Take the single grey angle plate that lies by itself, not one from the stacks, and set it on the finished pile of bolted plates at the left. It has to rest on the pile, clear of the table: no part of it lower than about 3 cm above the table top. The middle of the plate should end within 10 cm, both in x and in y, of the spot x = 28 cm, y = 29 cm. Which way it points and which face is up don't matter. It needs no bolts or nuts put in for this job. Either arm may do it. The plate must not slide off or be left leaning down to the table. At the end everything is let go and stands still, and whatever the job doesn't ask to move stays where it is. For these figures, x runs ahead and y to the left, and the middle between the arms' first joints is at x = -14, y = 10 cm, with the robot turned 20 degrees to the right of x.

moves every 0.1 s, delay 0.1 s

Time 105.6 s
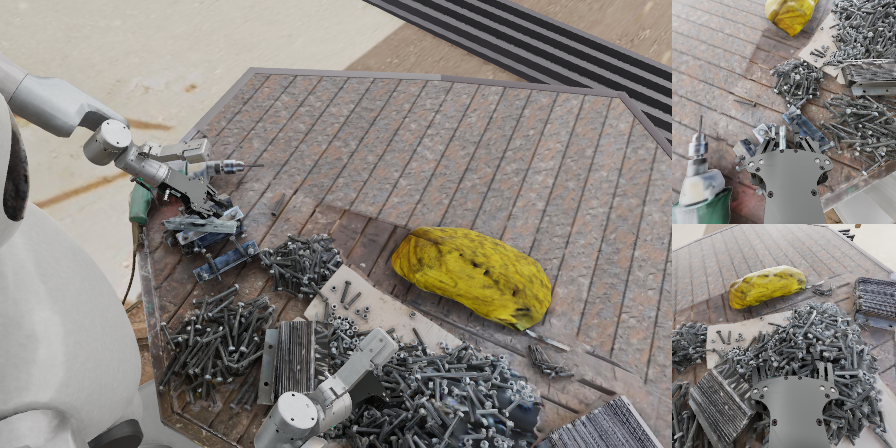C553 R524735342560560553566502425070e434723254 L440740433571570496495499400022e334640441

hold
hold
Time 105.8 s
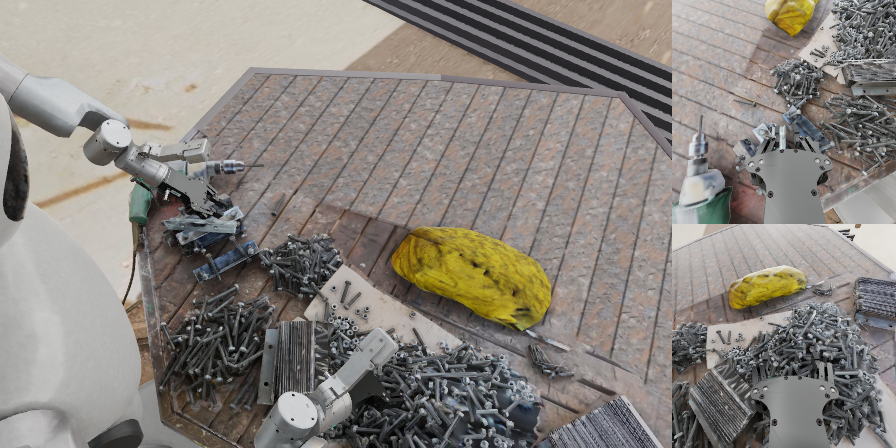C553 R524735342560560553566502425070e434723254 L440740433571570496495499400022e334640441

hold
hold
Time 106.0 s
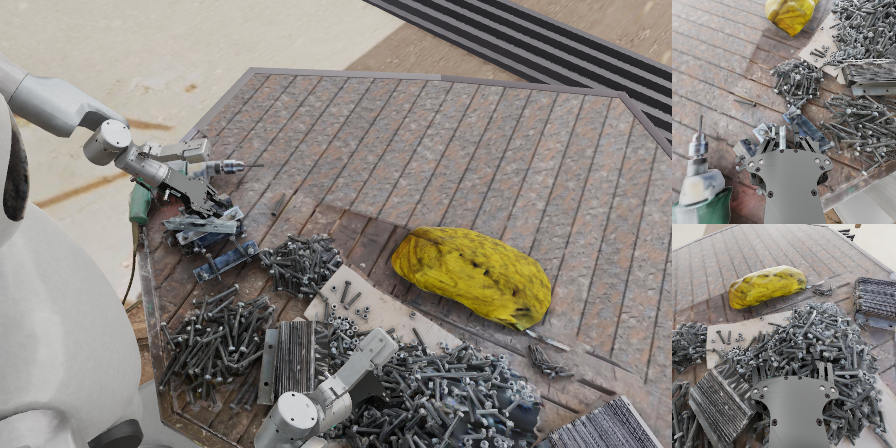C553 R524735342560560553566502425070e434723254 L440740433571570496495499400022e334640441

hold
hold
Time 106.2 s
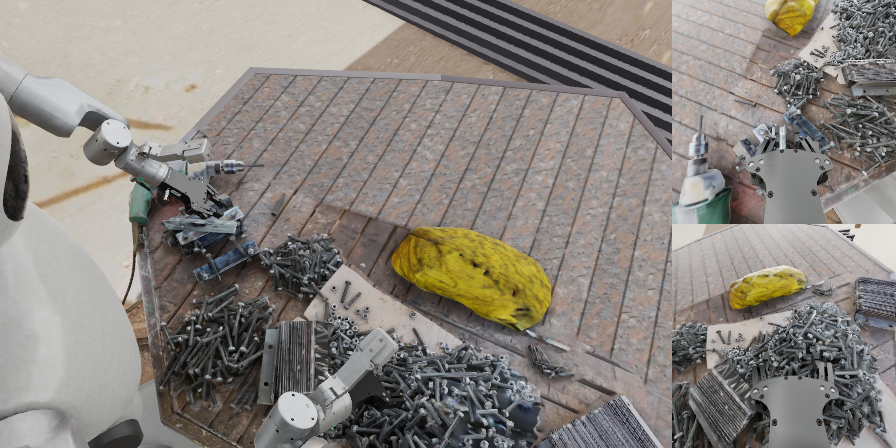C553 R524735342560560553566502425070e434723254 L440739433571570496495499400022e334640441

hold
hold
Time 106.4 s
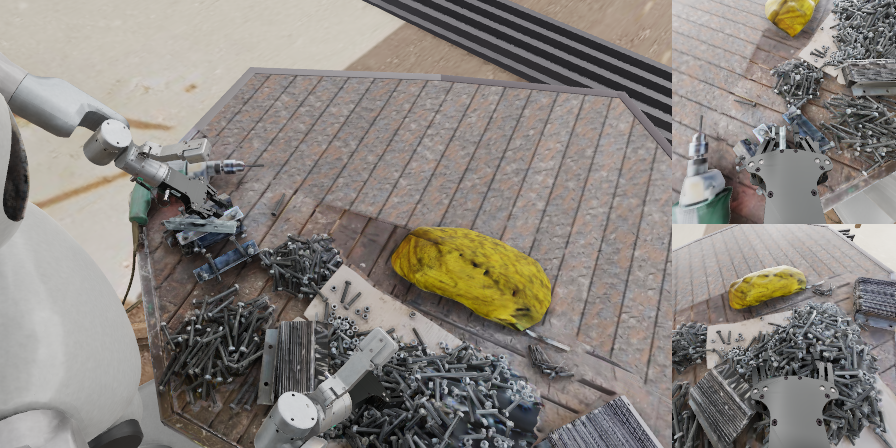C553 R524735342560560553566502425070e434723254 L440739433571570496495499400022e334640441

done
